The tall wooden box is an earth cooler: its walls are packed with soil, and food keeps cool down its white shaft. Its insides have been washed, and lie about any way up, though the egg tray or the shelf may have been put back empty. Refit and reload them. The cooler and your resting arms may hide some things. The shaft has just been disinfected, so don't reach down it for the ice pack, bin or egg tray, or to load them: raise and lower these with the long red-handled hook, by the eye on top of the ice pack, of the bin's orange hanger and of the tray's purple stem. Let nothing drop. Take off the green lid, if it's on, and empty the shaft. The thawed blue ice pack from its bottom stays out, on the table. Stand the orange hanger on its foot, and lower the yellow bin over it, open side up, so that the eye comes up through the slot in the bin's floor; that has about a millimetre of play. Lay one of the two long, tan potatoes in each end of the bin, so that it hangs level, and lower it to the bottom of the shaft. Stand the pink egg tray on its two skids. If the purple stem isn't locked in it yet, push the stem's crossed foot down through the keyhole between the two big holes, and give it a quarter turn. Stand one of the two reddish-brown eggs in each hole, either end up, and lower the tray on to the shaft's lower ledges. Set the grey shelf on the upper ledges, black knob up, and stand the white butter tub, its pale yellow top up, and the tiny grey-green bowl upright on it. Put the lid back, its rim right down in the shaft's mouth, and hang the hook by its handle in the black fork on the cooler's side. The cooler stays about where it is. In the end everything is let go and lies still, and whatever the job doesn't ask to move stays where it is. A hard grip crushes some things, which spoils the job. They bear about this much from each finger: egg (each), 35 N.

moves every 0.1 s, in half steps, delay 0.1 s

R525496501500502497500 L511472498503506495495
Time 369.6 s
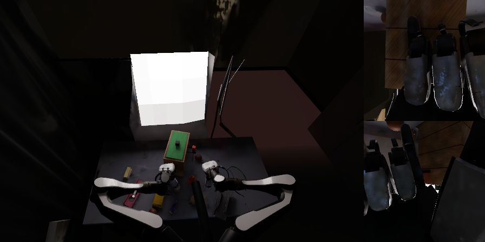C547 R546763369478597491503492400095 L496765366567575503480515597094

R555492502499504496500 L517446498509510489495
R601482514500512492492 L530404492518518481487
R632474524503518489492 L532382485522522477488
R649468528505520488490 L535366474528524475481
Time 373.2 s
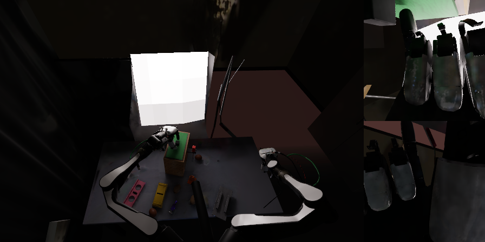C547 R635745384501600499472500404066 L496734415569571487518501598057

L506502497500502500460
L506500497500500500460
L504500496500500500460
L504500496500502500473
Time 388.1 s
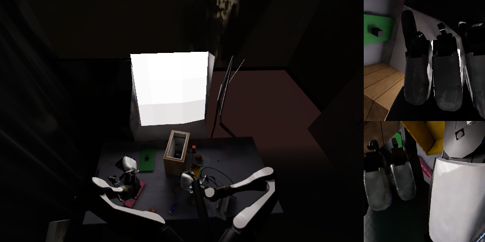C547 R522767370517587547594500466063 L414743369465591522500477597064

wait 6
R497500500
R493500501
R493504501
R493506498
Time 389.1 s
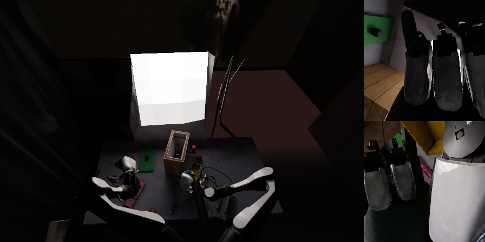C547 R521767370517586548594500466063 L414742369465591522500477597064

R496512498
R499518499
R500538497
R500554497
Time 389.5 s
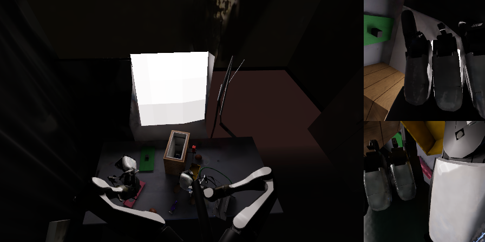C547 R520769370517586548594501466063 L414742369465591522500477597064

R502572496
R501578499
R500568497
R501556499
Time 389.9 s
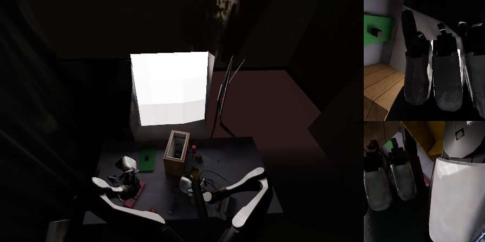C547 R521781370517587547594501465063 L414742369465591522500477597064

R500532500
R499514499
hold
hold
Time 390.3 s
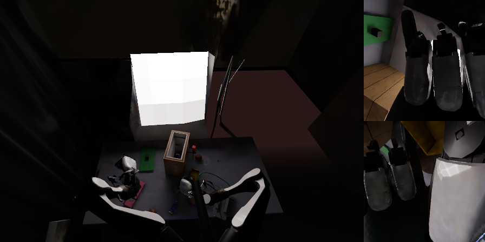C547 R521787370517586547594500466063 L414742369465591522500477597064

hold
hold
R500502497500498500530
R501500499500498500530
R499474499499498501525
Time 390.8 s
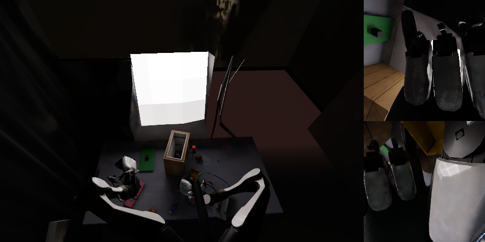C547 R521787370517586548594500466068 L414742369465591522500477597064

R497448497499500501514
R507450456488502505500
R519468419478504509500
R524490387470504508492
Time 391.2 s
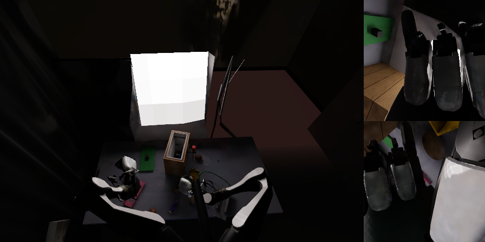C547 R520779366515588545594502466081 L414742369465591522500477597064

R522496381470502508492
R516498405477502507491
R512496430483502505494
R509498465491502502500
